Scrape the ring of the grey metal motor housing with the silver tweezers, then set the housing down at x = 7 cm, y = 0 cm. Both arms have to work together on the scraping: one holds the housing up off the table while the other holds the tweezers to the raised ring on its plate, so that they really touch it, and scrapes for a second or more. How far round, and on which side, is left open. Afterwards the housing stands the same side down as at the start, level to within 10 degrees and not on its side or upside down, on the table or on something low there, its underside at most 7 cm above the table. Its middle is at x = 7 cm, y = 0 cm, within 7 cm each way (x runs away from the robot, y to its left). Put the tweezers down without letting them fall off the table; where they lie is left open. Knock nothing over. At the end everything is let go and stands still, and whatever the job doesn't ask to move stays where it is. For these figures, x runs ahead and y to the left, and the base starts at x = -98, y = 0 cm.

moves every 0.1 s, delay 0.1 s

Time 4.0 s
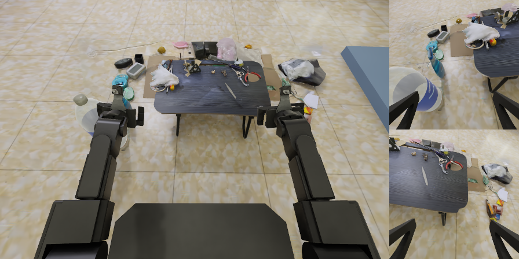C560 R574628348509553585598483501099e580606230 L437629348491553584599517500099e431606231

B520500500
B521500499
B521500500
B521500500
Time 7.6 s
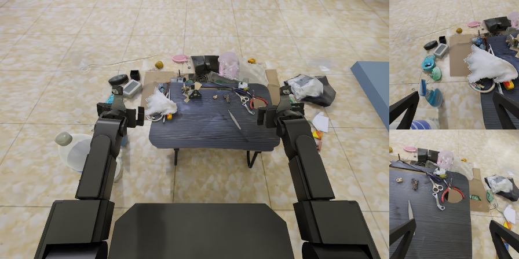C560 R574628348509553585598483501099e580606230 L437629348491553584599517500099e431606231

B521500500
B520500500
B520500500
B520500500
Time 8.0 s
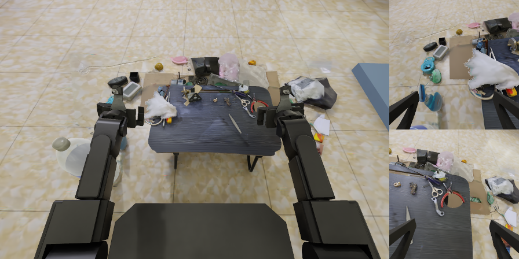C560 R574628348509553585598483501099e580606230 L437629348491553584599517500099e431606231

B520500500
B521500500
B521500500
B521500500
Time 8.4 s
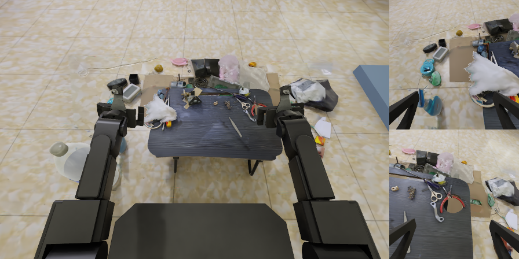C560 R574628348509553585598483501099e580606230 L437629348491553584599517500099e431606231

B521500500
B521500500
B521500500
B520500500
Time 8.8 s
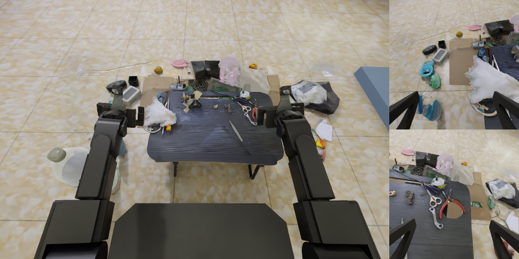C560 R574628348509553585598483501099e580606230 L437629348491553584599517500099e431606231

B520500500
B520500500
B520500500
B521500500
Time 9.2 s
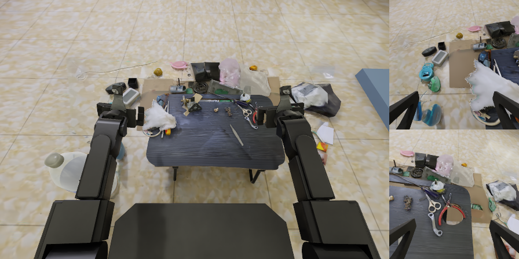C560 R574628348509553585598483501099e580606230 L437629348491553584599517500099e431606231

B521500500
B521500499
B521500500
B521500500
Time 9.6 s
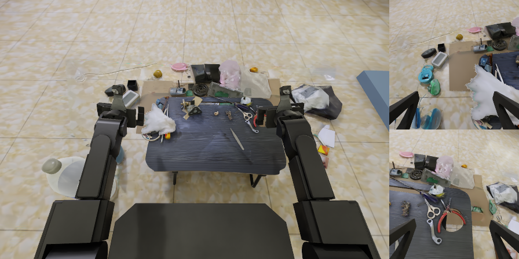C560 R574628348509553585598483501099e580606230 L437629348491553584599517500099e431606231

B521500500
B521500500
B520500500
B520500500
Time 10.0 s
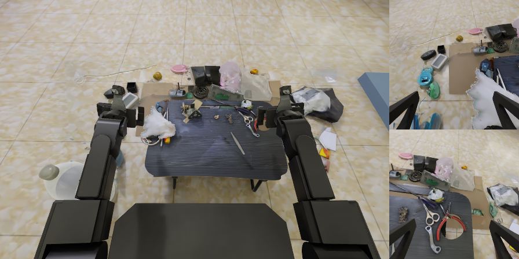C560 R574628348509553585598483501099e580606230 L437629348491553584599517500099e431606231

B520500500
B520500500
B521500500
B521500500
